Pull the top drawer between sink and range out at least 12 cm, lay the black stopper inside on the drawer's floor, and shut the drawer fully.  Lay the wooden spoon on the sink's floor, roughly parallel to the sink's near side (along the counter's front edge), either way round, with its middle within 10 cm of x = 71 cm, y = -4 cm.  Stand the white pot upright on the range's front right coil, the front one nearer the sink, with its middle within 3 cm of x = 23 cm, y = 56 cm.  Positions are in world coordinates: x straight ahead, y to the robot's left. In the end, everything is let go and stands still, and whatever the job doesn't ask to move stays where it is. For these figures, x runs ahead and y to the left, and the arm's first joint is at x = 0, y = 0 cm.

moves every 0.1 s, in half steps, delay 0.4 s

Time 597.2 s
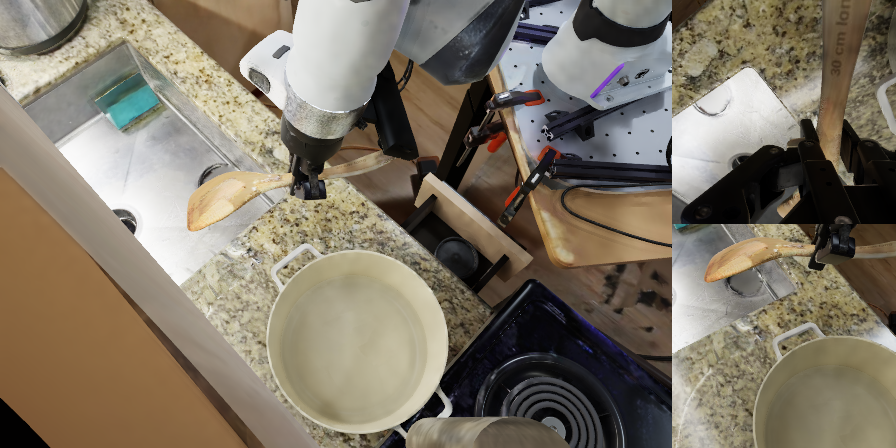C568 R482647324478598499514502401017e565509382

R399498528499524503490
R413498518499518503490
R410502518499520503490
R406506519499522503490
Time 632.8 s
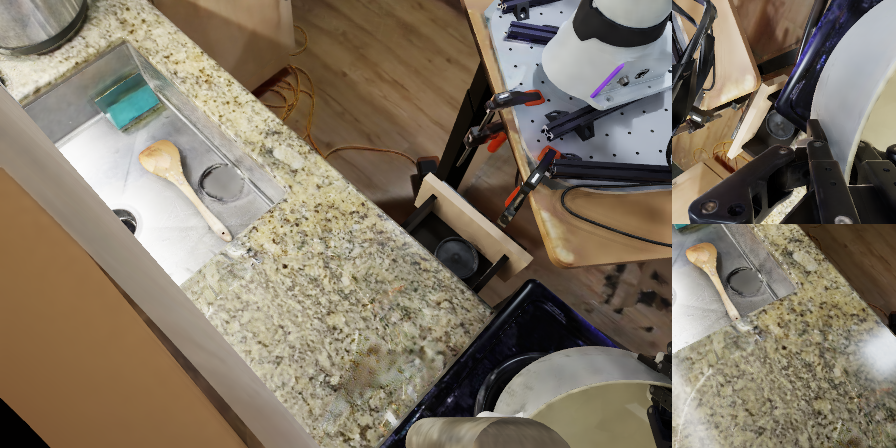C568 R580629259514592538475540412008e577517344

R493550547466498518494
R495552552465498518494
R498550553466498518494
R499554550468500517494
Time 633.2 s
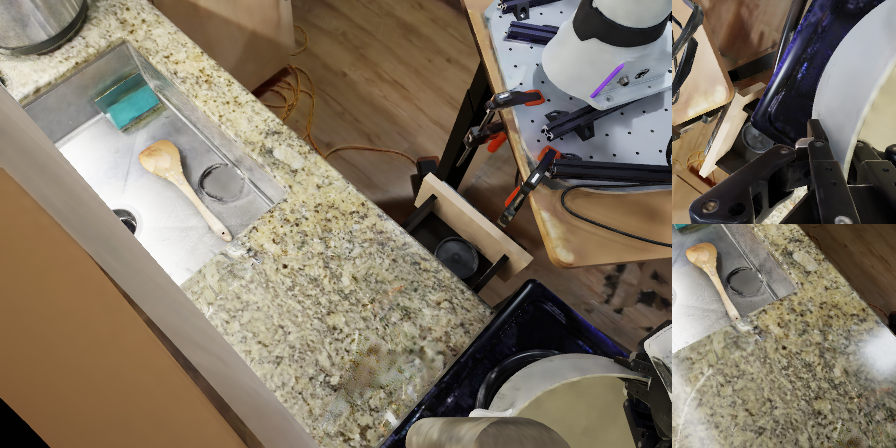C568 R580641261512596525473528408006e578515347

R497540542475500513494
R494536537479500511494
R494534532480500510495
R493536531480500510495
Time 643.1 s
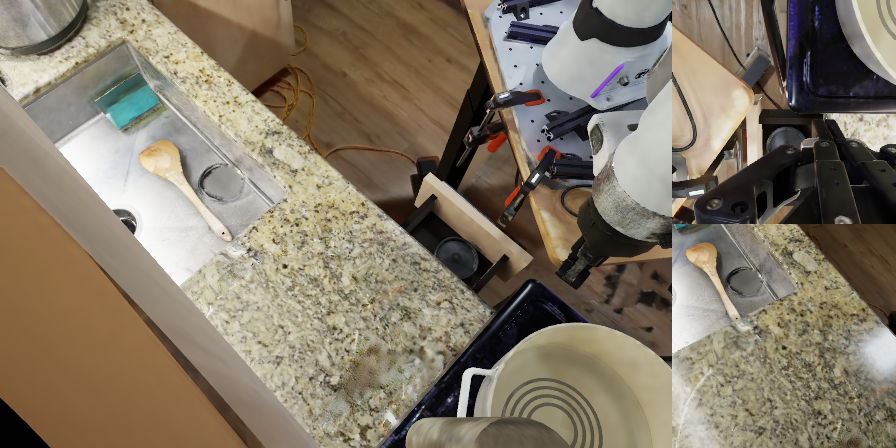C568 R572644294512599492426504433000e605499372

R452564568502550486500
R451566566502550486500
R452568568502550486500
R455568569502550486500
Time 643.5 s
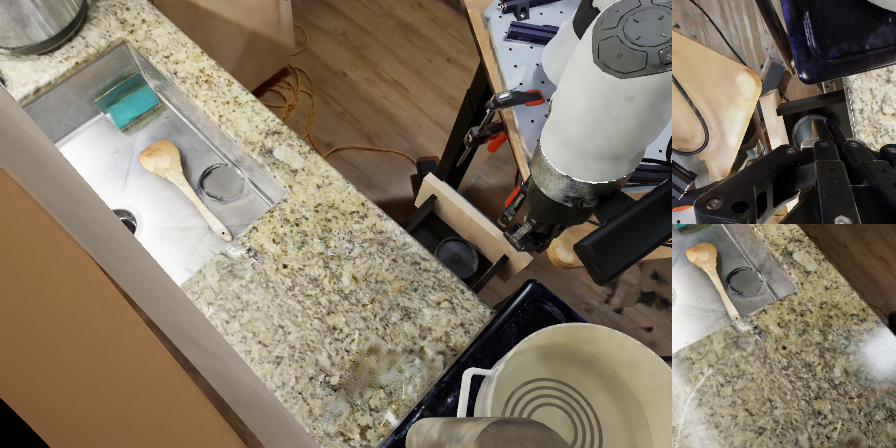C568 R566652304519598489412512454000e598500371

R461568572503550485500
R466566574503550485500
R474566581503550485500
R482566586505550484500
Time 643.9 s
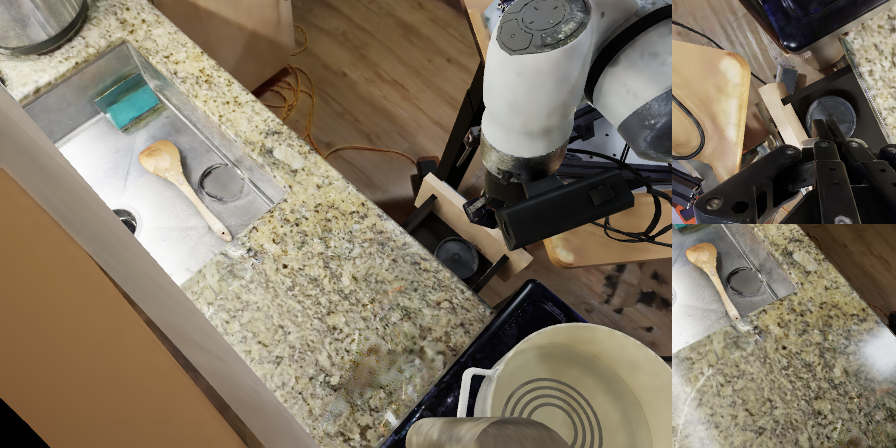C568 R559660312525595484405521477000e588502370

R493564594506548486500
R501562601506548486500
R504548581507534492500
R510546585509534491500
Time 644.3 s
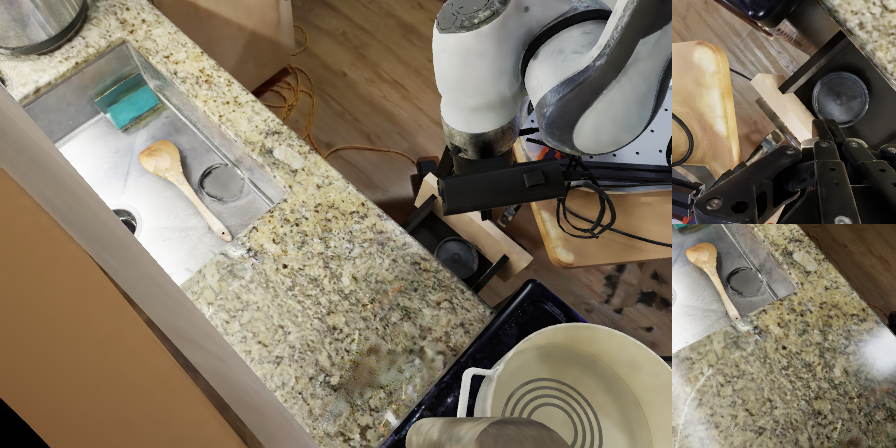C568 R556668322531592477405532501000e576505371

R517544588509536491500
R516538579508530494500
R518542590509532491500
R521544597510534488500
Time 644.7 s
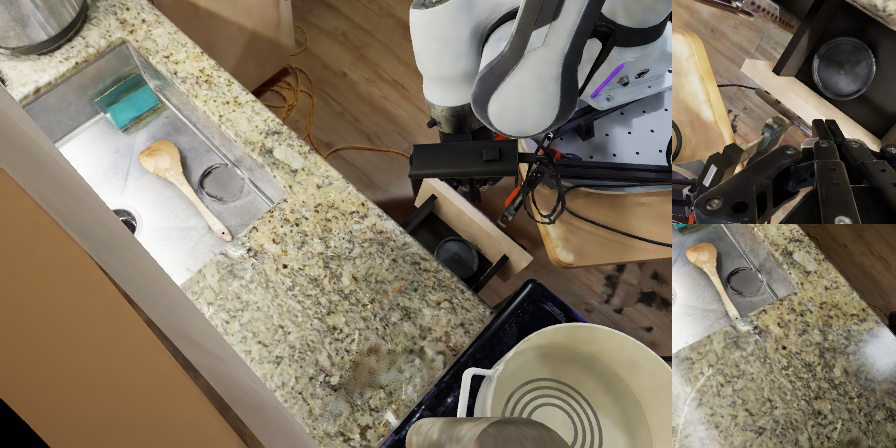C568 R556674331533590471410539519000e568509374

R518540587509528491500
R520552586511530490500
R521566584511532490500e426558536
R521560570511526492500
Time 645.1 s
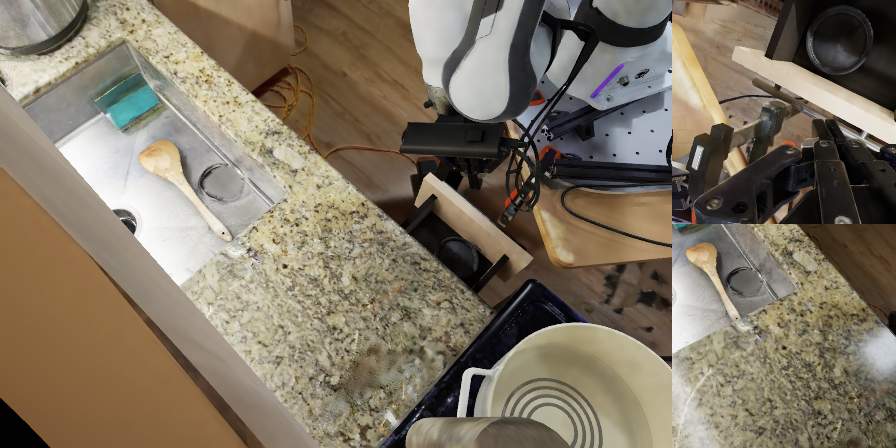C568 R559679340534588466418545536000e561512379

R515576555510520493500
R511592542510516493500
R510606536510516493500
R510590533508510494500
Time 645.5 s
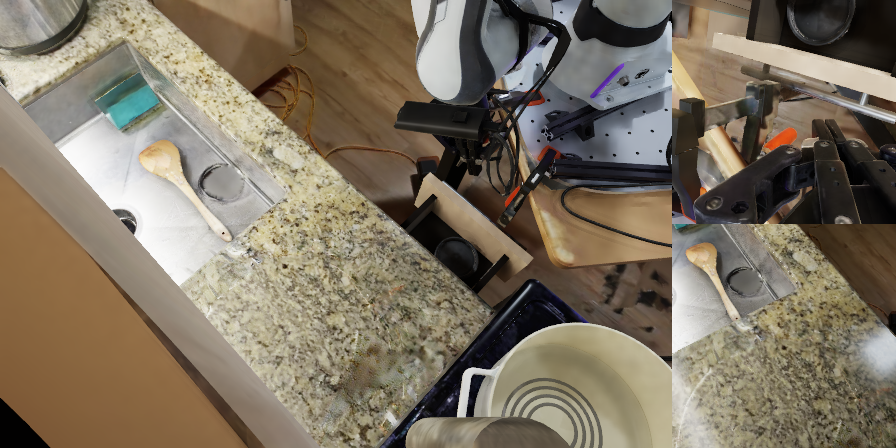C568 R561684349533586461428549548000e553518385

R514596536510510493500
R514602536510512493500
R515610537511514494500
R515592537511510494500
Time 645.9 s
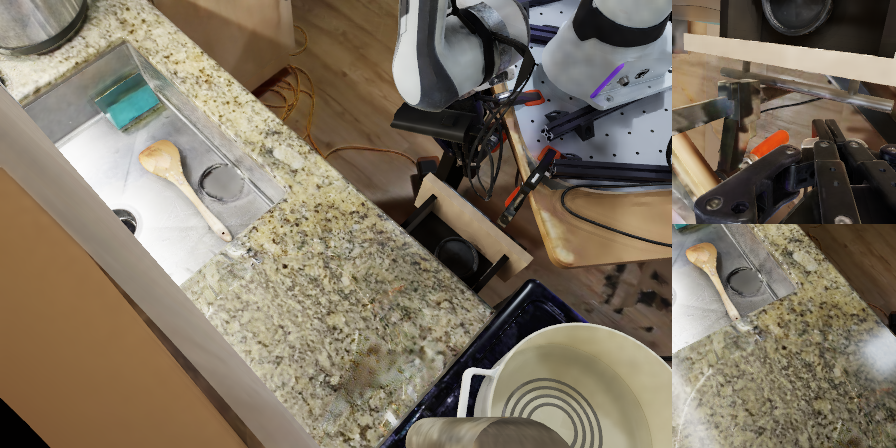C568 R561694350532585458433552554000e543529389

R518568535511506494500e465576518
R518542535512500496500
R493524513508502503500
R469514493504504507500
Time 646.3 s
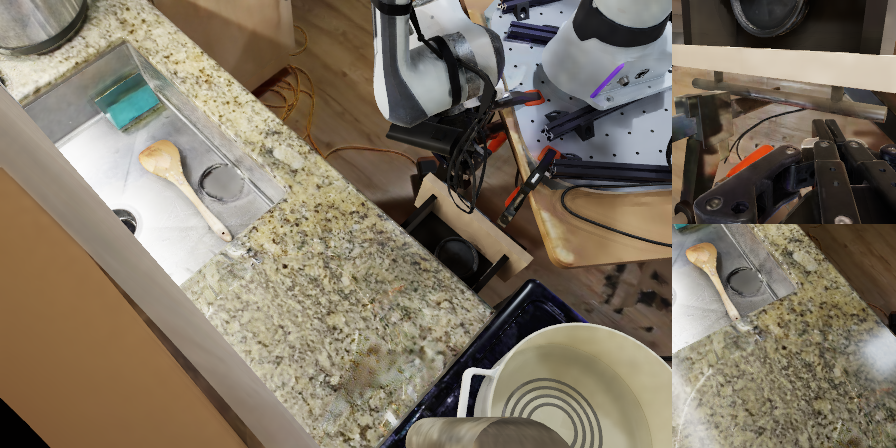C568 R561706351531584456438553558000e534542395

R468510490504504507500
R450508474500506509500
R439510462497508511500
R448510469496506509500
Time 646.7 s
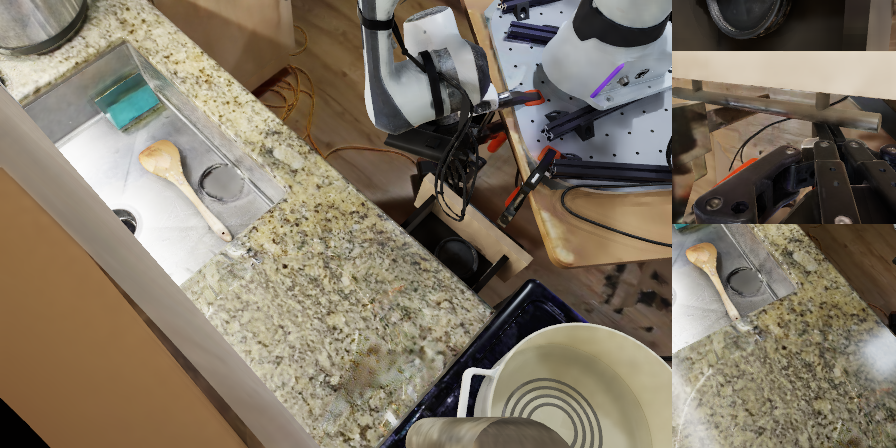C568 R560710350530583454441554559000e531549397

R442510462494508510500
R440510459491510509500
R450510465493510508500
R446510461492510506500
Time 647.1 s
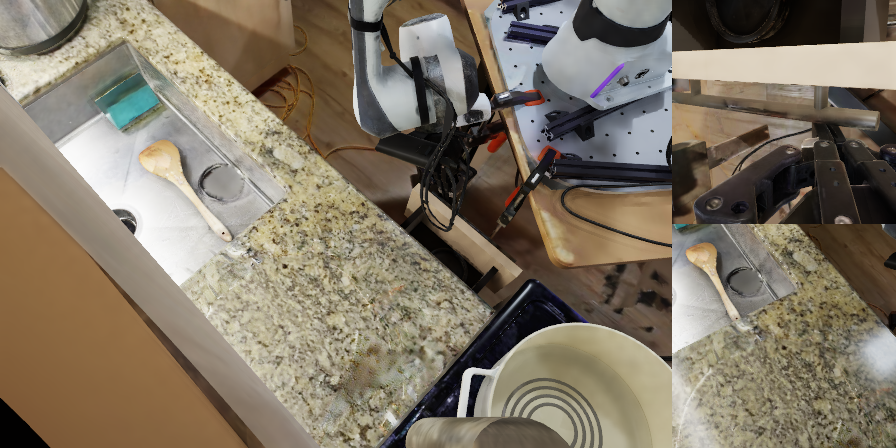C568 R553711343524583449440554559000e530551398

R443510455490510507500
R453510461492510506500
R453510461492510506500
R457510466494508505500
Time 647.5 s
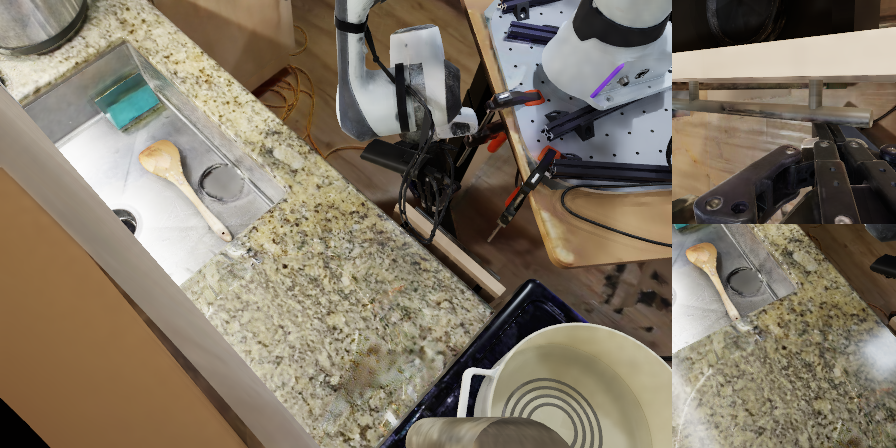C568 R544711335518581444440554559000e529553398

R465510471496508505500e494516488
R471510475496506505500
R484510486
R490510489
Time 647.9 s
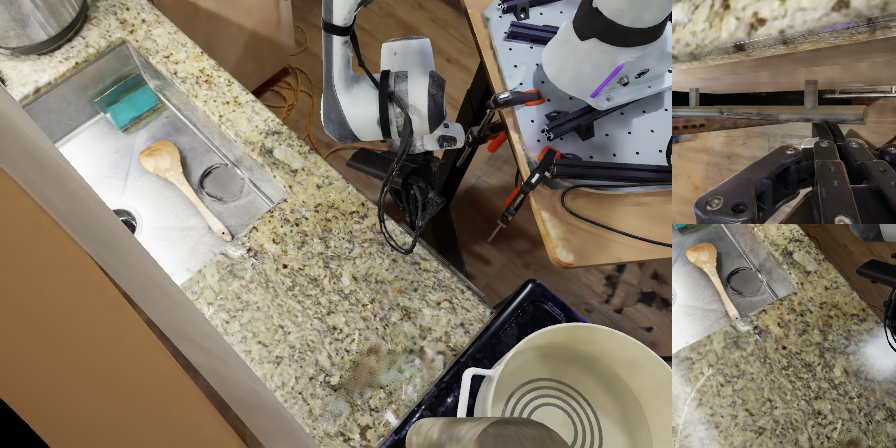C568 R536711327512578438441556558000e529556398

R496510493502500499500
R495510491
R492508489
R487508484502500499500
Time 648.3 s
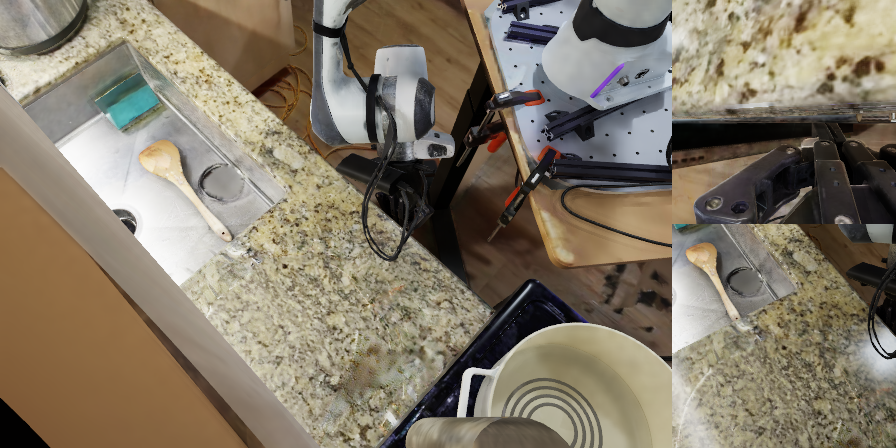C568 R530711323508575435441556558000e528558398

R484506481
R480504479500500500500
R481502481
R481502481
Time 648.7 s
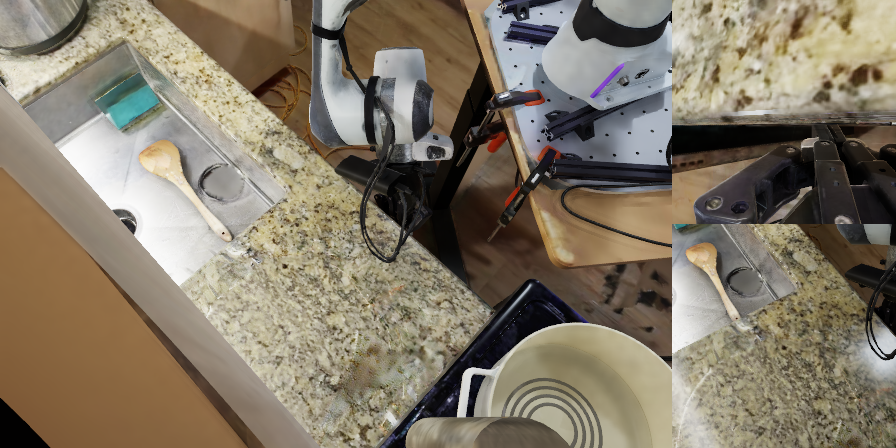C568 R530712323507575434442557558000e528559398

R481500481
R482500482
R482498482
R482498482
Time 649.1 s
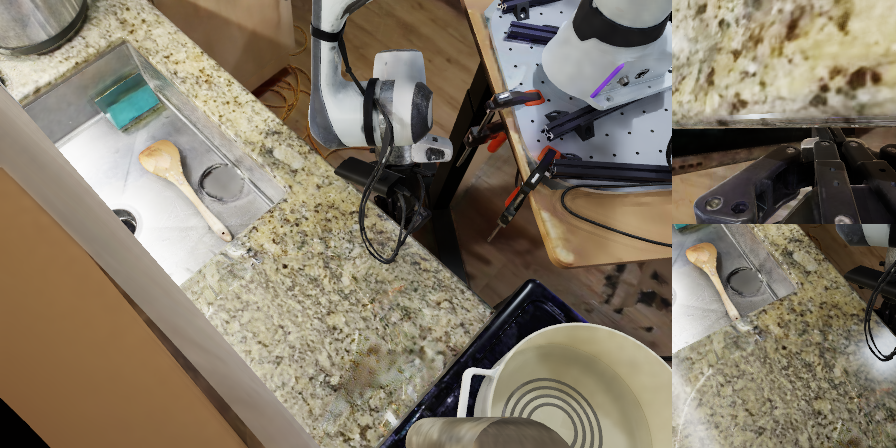C568 R530713323507575434442557558000e528560398

R482498482
R482498482
R482498482
R482498482
R482498482
R482498482
R482498482
R494498510
R503498532
R511498551
R514498553
R529484559503498501540
R545472560505496497540
R561462561507494496540
R567454560507494496540
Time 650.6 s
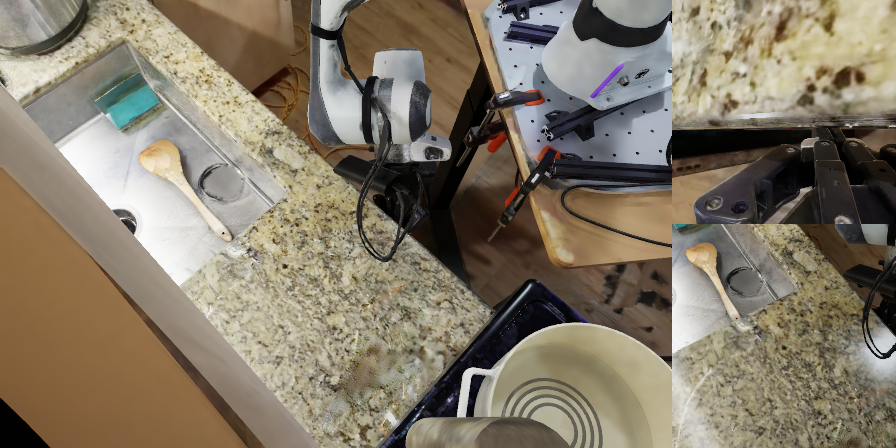C568 R528713324505574433442557558000e528559400

R560462550507492496540
R551472541507494496540
R542482532507494496540
R540488529509494495534
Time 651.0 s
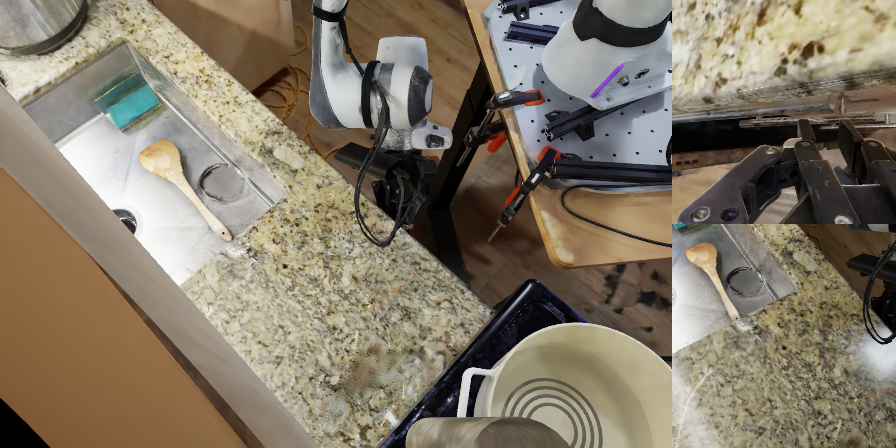C568 R529711328504573432443557558026e529558404

R539492527508494494525
R538494525508496494516
R538496525508496494507
R538496525508496494500
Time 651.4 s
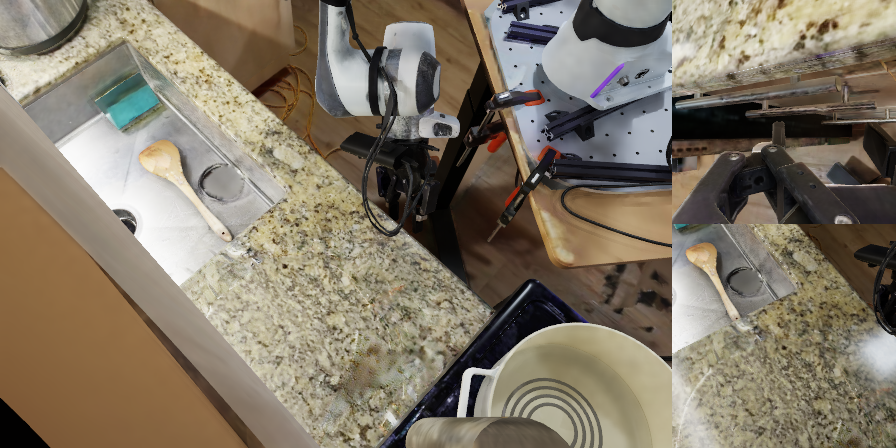C568 R531707331504573432442557558066e531553405

R538496525508496494500
R538496525508496494500
R536496526508496494500
R532496526507496496500
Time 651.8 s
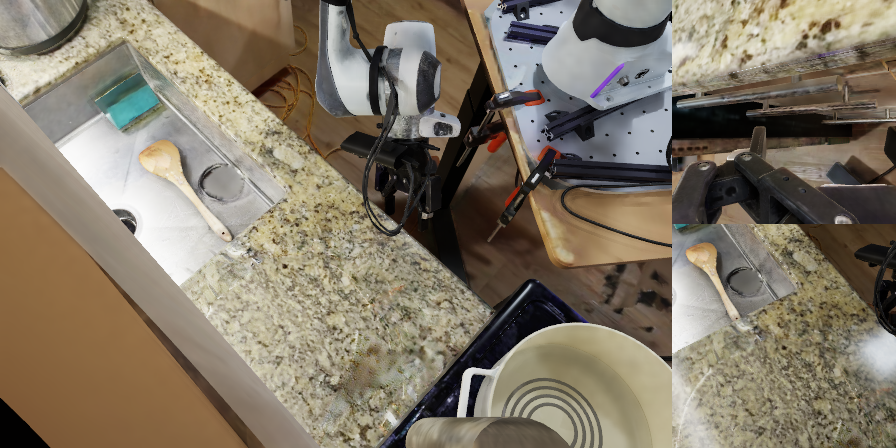C568 R532707331504573432442557558082e531553405

R521498523507496496500
R513500520508498498500
R510502520505498497500
R510504520505498497500
R509504518505498497500
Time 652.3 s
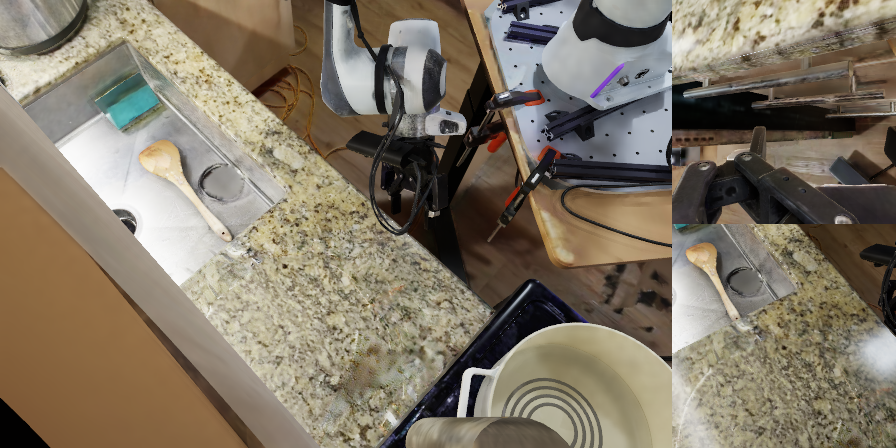C568 R535706331506573432442558557082e531552405

R509504518505498497500
R509504518505498497500
R509504518505498497500
R509504518505498497500
R508504516505498497500
R508504511
R505504506
R505504504
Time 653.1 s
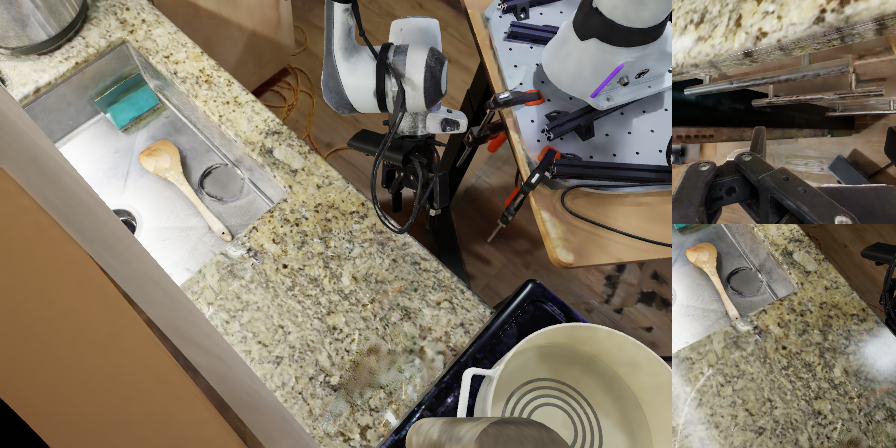C568 R535706332506574433442557558082e531551405

R504504503
R504504503
R504504503
R504504503
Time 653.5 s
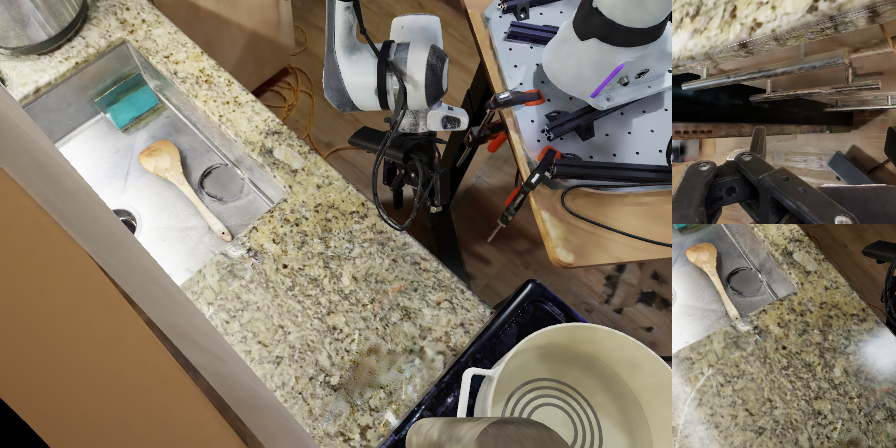C568 R536706334506574434442557558082e532551405

R503502501
hold
hold
hold
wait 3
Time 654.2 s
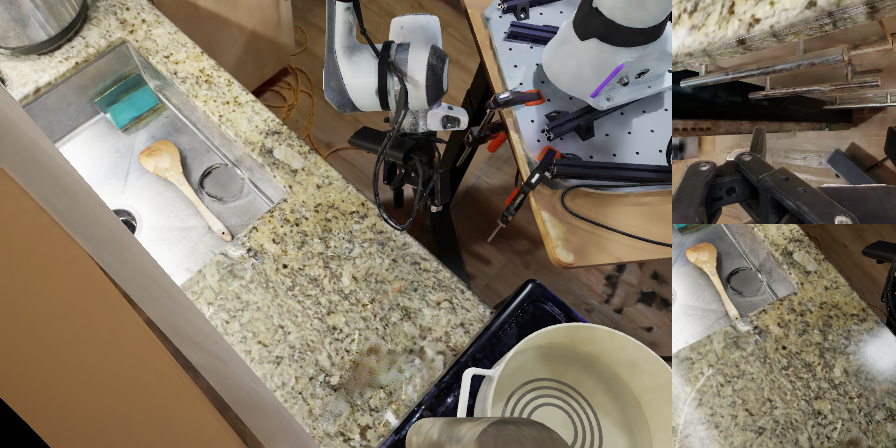C568 R536706334507575434442557558082e531551405

hold
hold
hold
hold
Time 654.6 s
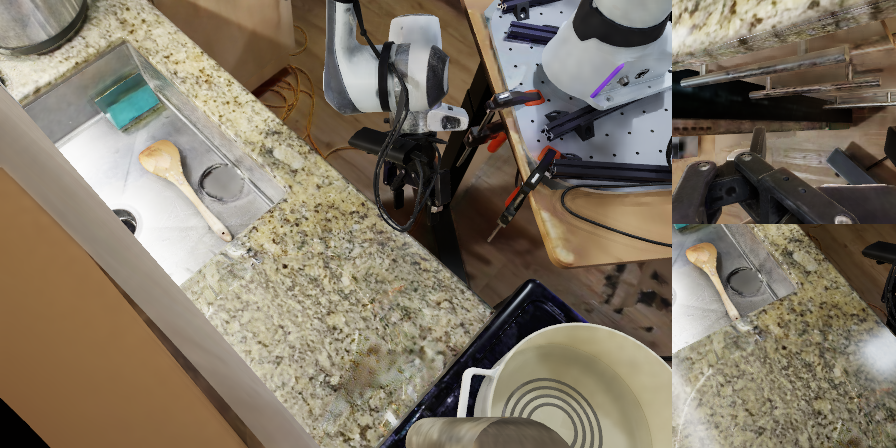C568 R536706334507575434442557558082e531551405

hold
hold
hold
hold
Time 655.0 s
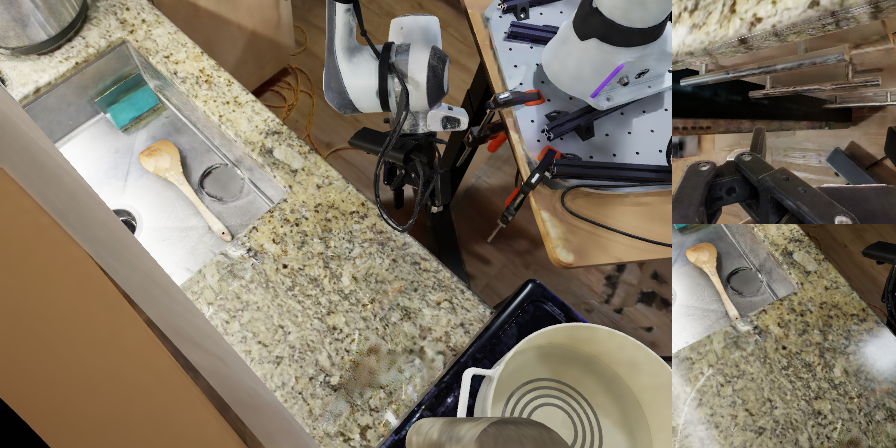C568 R536706334507575434442557558082e531551404

hold
hold
hold
hold
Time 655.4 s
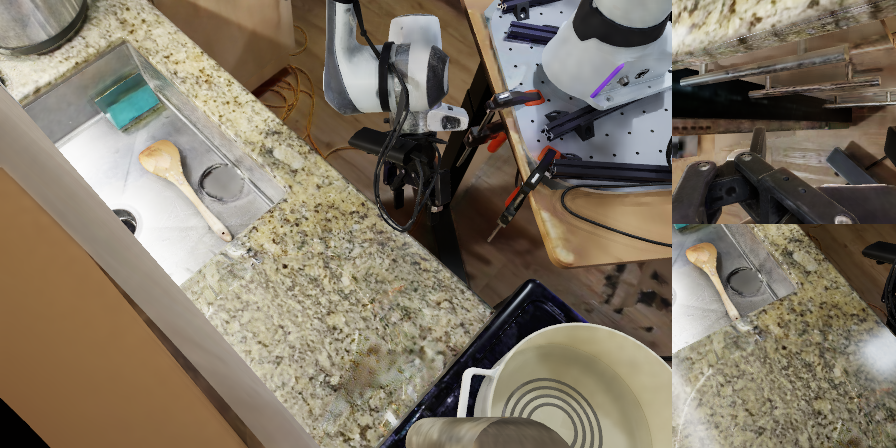C568 R536706334507575434442557558082e531551404

hold
hold
hold
hold
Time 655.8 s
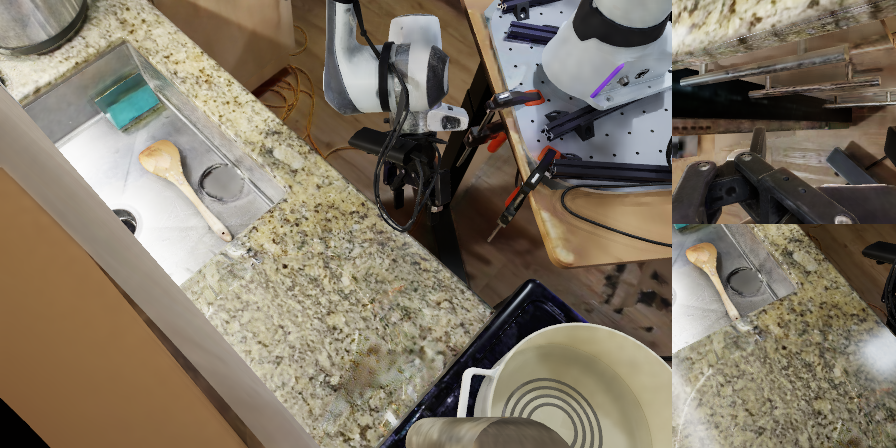C568 R536706334507575434442557558082e531551404

done
